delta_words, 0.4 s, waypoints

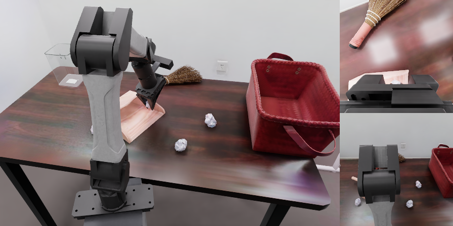R -76 510 693, 20 92 33, 84 1 -54, 17. Camera 550, 0 62 79, 100 0 0

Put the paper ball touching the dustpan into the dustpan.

R left 2 down 15 away 2 cw 3 tipright 1 close 17
